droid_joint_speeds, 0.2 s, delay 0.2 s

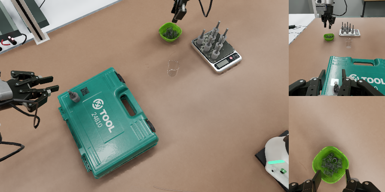R joints -22 34 22 -99 -3 134 -56, 687 -487 115, 11 18 -98, 84 -54 0, 52. L joints 34 45 -74 -121 -55 166 119, 558 75 240, 5 -89 -46, -100 -6 0, 36. Camera 152 15 810, 36 -24 -90, -53 -85 1

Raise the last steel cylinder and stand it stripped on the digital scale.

[0.08, 0.13, 0.35, -0.06, 0.47, 0.18, -0.49, 0.42, 0.00, 0.00, 0.00, 0.00, 0.00, 0.00, 0.00, 0.60]
